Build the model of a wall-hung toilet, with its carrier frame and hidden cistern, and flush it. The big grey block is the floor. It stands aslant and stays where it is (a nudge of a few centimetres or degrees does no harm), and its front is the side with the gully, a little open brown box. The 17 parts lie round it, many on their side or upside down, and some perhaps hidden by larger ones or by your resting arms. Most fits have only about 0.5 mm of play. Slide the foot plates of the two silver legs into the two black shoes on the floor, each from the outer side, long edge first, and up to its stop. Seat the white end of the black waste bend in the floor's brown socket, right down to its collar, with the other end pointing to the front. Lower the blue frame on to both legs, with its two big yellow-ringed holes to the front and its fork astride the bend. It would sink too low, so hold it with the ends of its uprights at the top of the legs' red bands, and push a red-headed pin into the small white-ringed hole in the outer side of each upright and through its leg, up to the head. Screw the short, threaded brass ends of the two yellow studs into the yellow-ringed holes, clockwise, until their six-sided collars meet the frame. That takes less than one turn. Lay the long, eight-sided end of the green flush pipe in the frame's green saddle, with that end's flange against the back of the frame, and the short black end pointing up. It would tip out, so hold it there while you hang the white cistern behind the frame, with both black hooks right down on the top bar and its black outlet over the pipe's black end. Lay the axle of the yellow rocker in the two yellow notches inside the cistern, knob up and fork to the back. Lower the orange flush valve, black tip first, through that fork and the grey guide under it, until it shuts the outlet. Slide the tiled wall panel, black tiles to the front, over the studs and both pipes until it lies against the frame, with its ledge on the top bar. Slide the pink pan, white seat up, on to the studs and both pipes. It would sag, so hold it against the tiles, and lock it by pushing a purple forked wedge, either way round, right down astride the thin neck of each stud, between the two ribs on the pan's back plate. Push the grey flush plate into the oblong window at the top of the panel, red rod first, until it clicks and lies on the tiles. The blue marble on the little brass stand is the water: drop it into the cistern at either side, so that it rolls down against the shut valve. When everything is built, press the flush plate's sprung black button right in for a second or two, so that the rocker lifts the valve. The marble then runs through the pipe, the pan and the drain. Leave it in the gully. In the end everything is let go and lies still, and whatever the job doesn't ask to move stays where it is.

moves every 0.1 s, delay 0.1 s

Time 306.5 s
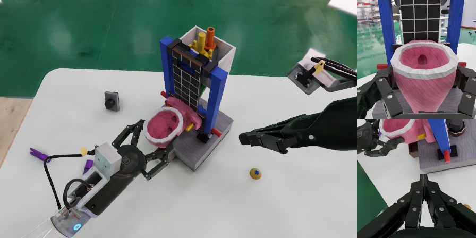C560 R527602296435573521565538565000e615521227 L489619313567499574574501433078e401574217

R464502493510486506500
R464502492510486506500
R464503492511486506500
R463502494512487506500
R463503493511488505500
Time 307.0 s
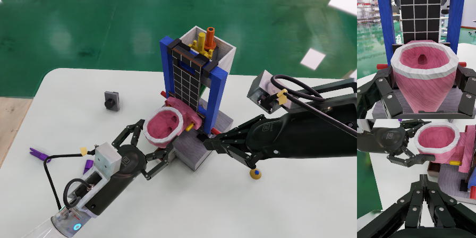C560 R509602293424562517541526587000e612529229 L489619313567499574574501433078e401574217

R464503493512489505500
R468503495511490505500e491525503
R477504495507493504500e492522502
R483509498505496502500
R487510503505498501500
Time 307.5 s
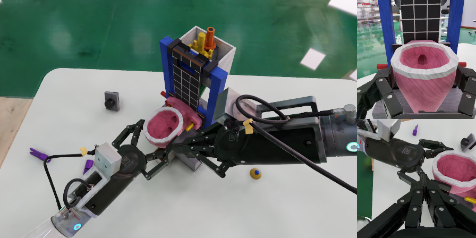C560 R495603292417553515525511596000e609539231 L489619313567499574574501433078e401574217

R490508506505498500500
R492506504504499500500
R493505504503499501500
R494505503503499501500
R494505503
